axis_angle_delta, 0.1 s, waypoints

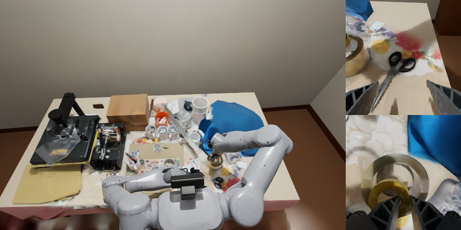R 375 -258 83, 11 -11 -99, 69 -70 16, 11. L 221 -144 78, 3 -79 -61, -100 -4 0, 65. Camera -125 46 1214, 62 -2 -79, -8 -100 -3

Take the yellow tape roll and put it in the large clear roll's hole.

right position: 0.0 -0.1 0.0; rotation: -0.36 0.82 0.45 0.1; gripper: 0.0
left position: -0.1 0.1 -0.2; rotation: 0.52 -0.10 0.85 0.4; gripper: 6.6
